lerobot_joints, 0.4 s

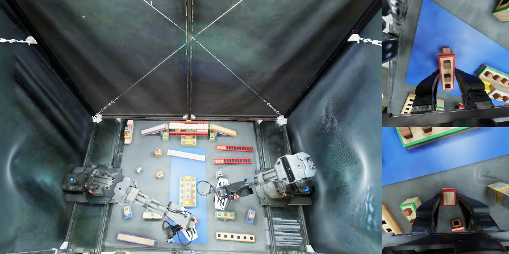R joints 11 4 43 -7 33 30, -52 -157 19, 4 17 -98, 98 -21 0, 31. L joints -22 38 -15 0 68 128, -190 -4 23, 1 0 -100, 88 48 1, 31. Camera -248 -11 1233, 45 0 -89, 1 -100 1
{"right_j1.pos": 11.1, "right_j2.pos": 3.6, "right_j3.pos": 43.0, "right_j4.pos": -7.3, "right_j5.pos": 33.4, "right_j6.pos": 29.9, "right_grip.pos": 45, "left_j1.pos": -22.4, "left_j2.pos": 38.0, "left_j3.pos": -15.2, "left_j4.pos": 0.4, "left_j5.pos": 67.6, "left_j6.pos": 128.0, "left_grip.pos": 47}

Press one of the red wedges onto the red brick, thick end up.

{"right_j1.pos": 11.1, "right_j2.pos": -1.5, "right_j3.pos": 41.0, "right_j4.pos": -4.7, "right_j5.pos": 36.6, "right_j6.pos": 29.7, "right_grip.pos": 0, "left_j1.pos": -22.6, "left_j2.pos": 33.3, "left_j3.pos": -22.2, "left_j4.pos": 3.8, "left_j5.pos": 79.7, "left_j6.pos": 129.4, "left_grip.pos": 0}
